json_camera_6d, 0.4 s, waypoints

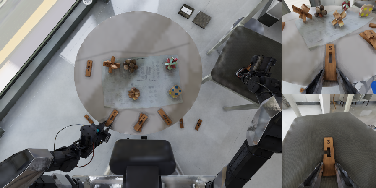R 529 -93 704, 43 -24 87, 71 69 -16, 25. L -171 155 705, 31 -37 88, 86 50 -10, 25. Camera 1161, -2 -15 -99
{"right": {"position": [0.529, -0.093, 0.704], "rotation": [0.562, -0.686, -0.461, 0.708, 0.688, -0.161], "gripper": 0.025}, "left": {"position": [-0.171, 0.155, 0.705], "rotation": [0.400, -0.785, -0.473, 0.862, 0.497, -0.095], "gripper": 0.025}}

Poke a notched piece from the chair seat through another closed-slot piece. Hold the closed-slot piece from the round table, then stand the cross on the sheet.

{"right": {"position": [0.520, -0.094, 0.676], "rotation": [0.499, -0.716, -0.488, 0.743, 0.644, -0.184], "gripper": 0.000}, "left": {"position": [-0.170, 0.151, 0.679], "rotation": [0.358, -0.837, -0.414, 0.885, 0.446, -0.136], "gripper": 0.000}}
